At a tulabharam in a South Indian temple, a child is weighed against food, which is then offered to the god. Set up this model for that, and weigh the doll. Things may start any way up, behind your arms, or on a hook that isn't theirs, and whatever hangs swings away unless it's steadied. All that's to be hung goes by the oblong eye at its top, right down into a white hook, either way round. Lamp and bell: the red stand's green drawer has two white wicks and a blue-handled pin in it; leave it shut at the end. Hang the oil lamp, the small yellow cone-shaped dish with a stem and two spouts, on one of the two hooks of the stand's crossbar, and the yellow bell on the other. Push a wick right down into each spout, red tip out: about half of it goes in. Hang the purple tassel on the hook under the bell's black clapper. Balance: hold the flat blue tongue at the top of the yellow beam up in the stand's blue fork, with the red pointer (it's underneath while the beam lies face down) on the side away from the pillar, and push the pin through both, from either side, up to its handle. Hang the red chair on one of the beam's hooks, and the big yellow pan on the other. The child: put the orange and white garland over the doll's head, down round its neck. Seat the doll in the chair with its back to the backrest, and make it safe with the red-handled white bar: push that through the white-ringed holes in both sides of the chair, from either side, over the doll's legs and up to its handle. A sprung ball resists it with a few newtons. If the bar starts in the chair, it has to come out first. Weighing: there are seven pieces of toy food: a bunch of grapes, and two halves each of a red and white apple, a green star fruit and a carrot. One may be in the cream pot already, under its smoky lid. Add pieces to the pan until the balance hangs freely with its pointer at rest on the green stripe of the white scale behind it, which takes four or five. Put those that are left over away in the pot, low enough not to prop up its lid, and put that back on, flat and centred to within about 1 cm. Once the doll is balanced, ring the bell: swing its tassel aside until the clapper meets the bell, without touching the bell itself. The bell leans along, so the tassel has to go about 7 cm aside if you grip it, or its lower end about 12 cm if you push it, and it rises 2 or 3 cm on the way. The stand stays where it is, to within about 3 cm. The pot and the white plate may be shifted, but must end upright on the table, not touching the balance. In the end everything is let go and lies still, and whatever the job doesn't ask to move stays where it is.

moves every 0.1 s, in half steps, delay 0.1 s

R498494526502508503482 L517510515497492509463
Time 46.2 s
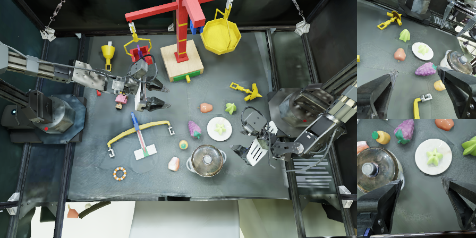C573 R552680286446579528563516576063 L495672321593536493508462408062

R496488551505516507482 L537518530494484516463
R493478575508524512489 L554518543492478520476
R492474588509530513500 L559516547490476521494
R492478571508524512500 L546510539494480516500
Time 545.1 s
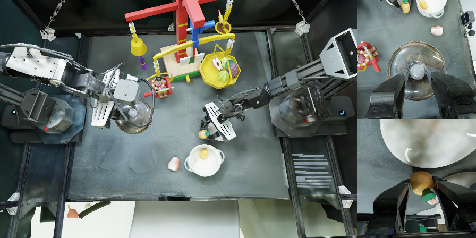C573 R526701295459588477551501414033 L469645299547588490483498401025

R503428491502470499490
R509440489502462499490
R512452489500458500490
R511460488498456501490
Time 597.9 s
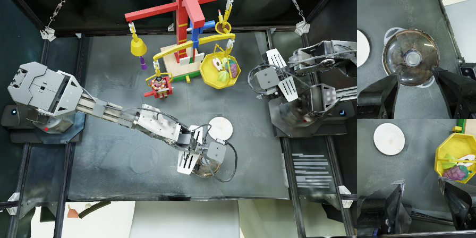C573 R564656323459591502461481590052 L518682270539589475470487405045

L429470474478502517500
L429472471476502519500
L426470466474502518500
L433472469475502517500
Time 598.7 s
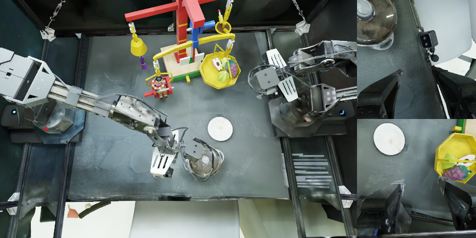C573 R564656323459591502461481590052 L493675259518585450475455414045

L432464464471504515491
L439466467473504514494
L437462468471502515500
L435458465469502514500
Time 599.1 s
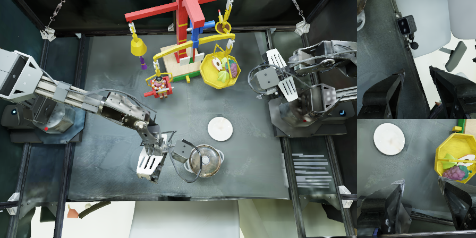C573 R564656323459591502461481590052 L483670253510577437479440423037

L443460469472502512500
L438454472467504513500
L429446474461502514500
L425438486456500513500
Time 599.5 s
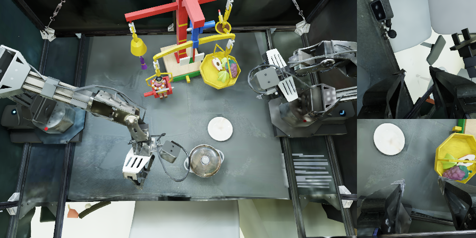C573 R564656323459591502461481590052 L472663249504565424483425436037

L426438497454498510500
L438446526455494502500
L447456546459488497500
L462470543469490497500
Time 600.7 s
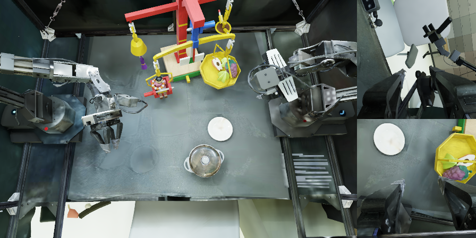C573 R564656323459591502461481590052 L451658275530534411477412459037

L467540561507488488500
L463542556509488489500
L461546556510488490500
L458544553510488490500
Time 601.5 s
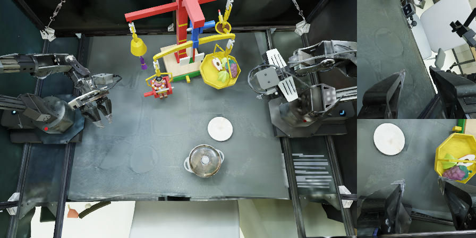C573 R564656323459591502461481590052 L441672299551542425468429438037

L492520563509492477500
L497514553505494482500
L505508557506494481500
L513502566509496477500
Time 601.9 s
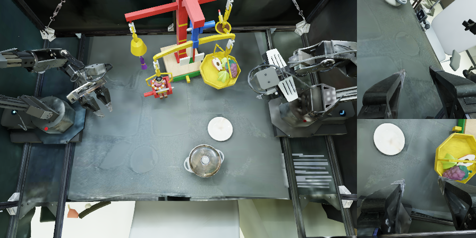C573 R564656323459591502461481590052 L440675309559542431462439430037

L519500570508494476500
L520500571506494477500
L522500575508496476500
L522500579508494476500
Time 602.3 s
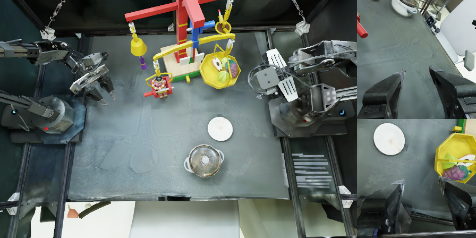C573 R564656323459591502461481590052 L443676323567539437457452424037

L524502581510496476500
L524504581510494476500
L525504580509496477500
L524506581509496477500
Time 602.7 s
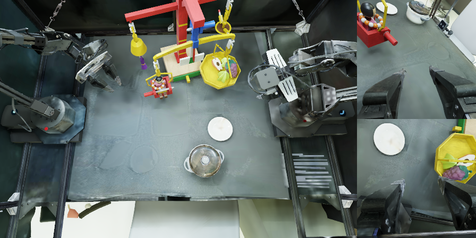C573 R564656323459591502461481590052 L447677337574536442453466419037

L524508581509496477500
L524510581510494476500
L524512581510494476500
L524514581511494478500
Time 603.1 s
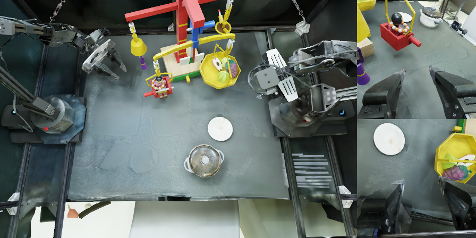C573 R564656323459591502461481590052 L451678351579531447451480415037

L521514570508496480500
L520514561508496483500
L516512552506498484500
L514512546505498487500
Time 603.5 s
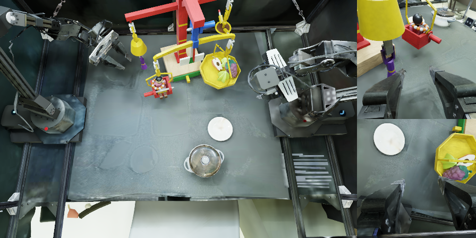C573 R564656323459591502461481590052 L454681363583528451452491413037

L510508532500498490500
L510506525500498490500
L509508520500498490500
L507506522499498491500
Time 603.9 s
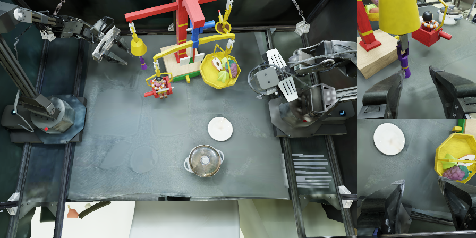C573 R564656323459591502461481590052 L455682368585526453453497412037

L506506520500498493500
L507504517500498493500
L507504514500500493500
L507504517500500493500
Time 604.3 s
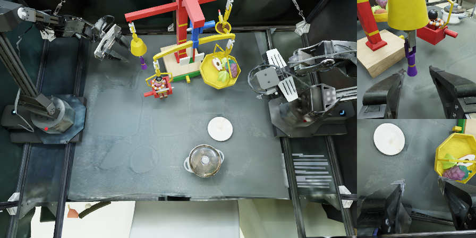C573 R564656323459591502461481590052 L456683371585525455453500412037

L505504511498500494500
L502502506497500495500
L502500503497500495500
L503500501497500495500
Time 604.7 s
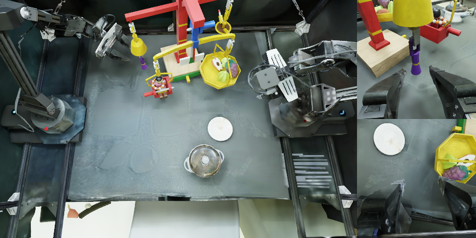C573 R564656323459591502461481590052 L457683373586525455453501412037

L502500499497500495500
hold
hold
hold
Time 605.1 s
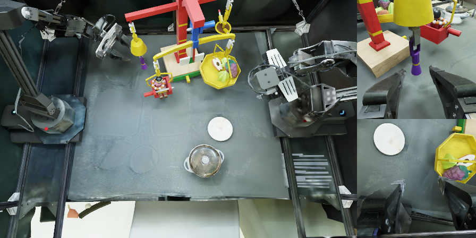C573 R564656323459591502461481590052 L457684373586523454453501412037

hold
hold
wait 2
L511502495501500502500
L521504488503498505500
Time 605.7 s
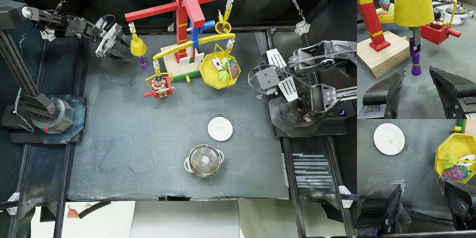C573 R564656323459591502461481590052 L457684373586522455454501411037

L533508480503498505500
L537508472
L529502475
L523502480502500503500
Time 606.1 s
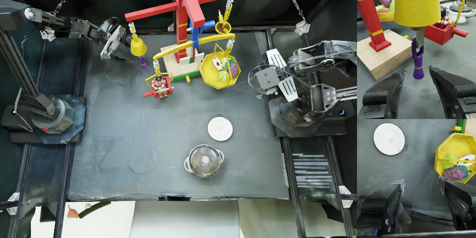C573 R564656323459591502461481590052 L462685371587524456455501411037

L521504481
L520500484
L518498483
L518498483503500501500
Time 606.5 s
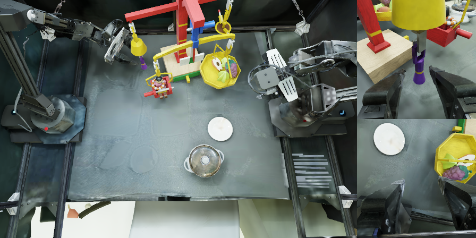C573 R564656323459591502461481590052 L465686370587525457456501410037

L516500484
L516500484
L511498485
L505498487
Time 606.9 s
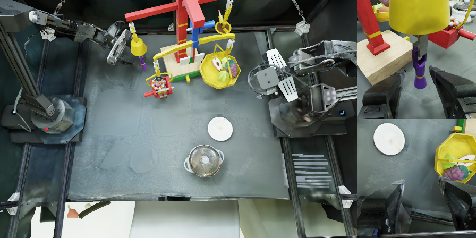C573 R564656323459591502461481590052 L467687369587526458456502410037

L504496488
L500496490
L500498490500500500463
L502496489501502502463
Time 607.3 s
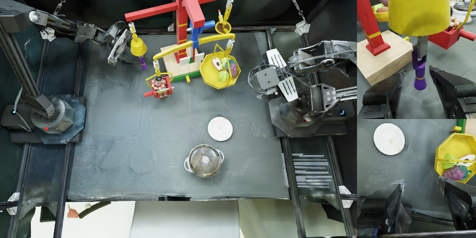C573 R564656323459591502461481590052 L467687368587526458457501410023

L502496492500502500477
L501496497500500500487
L499498496498500501487
L499498498500500500487
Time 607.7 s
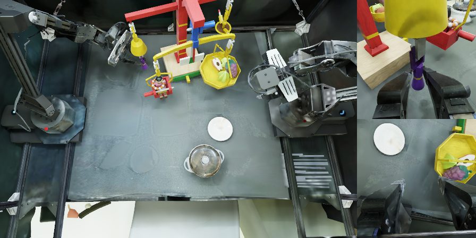C573 R564656323459591502461481590052 L468687368587526458456501410014

hold
hold
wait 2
L488500496496500512490
L477498494493500522490
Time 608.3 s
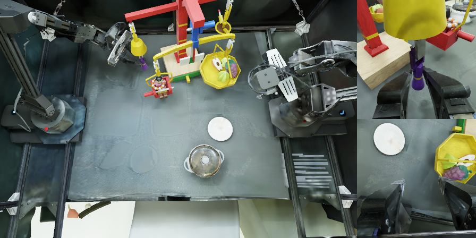C573 R564656323459591502461481590052 L467687367586527457456500410014

L464494490490500531490
L457494490490500536490
L453492491490500536490
L451494492490500536490
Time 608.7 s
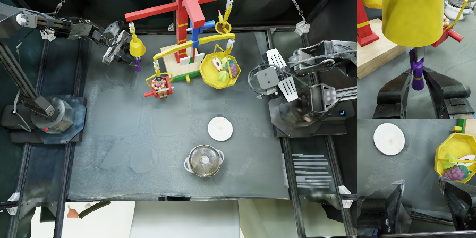C573 R564656323459591502461481590052 L461685364579541455457484411014

L450492491490500536490
L453490491490500536490
L454486493492500534490
L457484493493500532490
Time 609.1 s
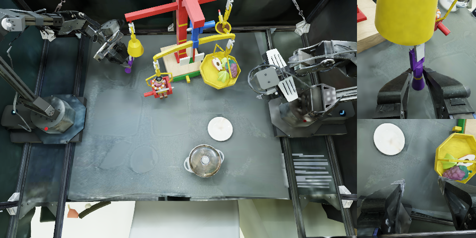C573 R564656323459591502461481590052 L452683361568554451463468413014

L471488503496500519490
L476488507499500516490
L478488507497500514490
L480488506497500514490
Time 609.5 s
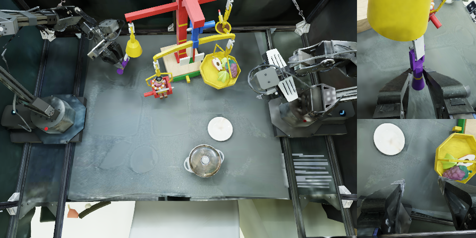C573 R564656323459591502461481590052 L447681359561560448467460415014

L483488507499498513490
L490492510500498507490
L490490510500500510490
L483486507497500514490
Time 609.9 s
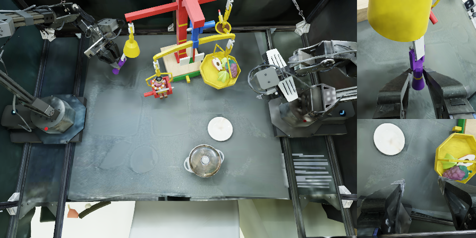C573 R564656323459591502461481590052 L444680358556563447470456416014

L487488506500500510490
L496494508
L501498512
L503498512
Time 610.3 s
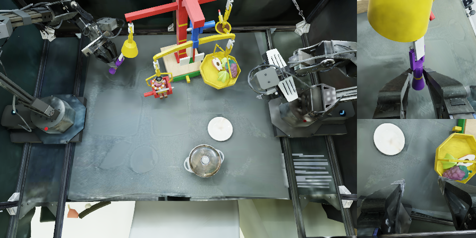C573 R564656323459591502461481590052 L442679357553565446472453416014

L503498512
L503498512
L502498511
L502500506
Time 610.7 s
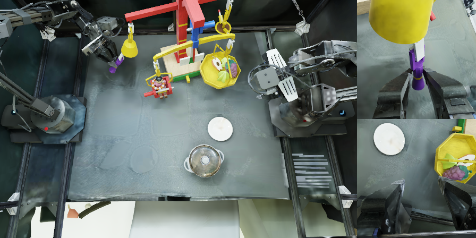C573 R564656323459591502461481590052 L443678359554566447472455416014

hold
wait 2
L509508506500498493490
L518514509503498486490
L531520513508498476490
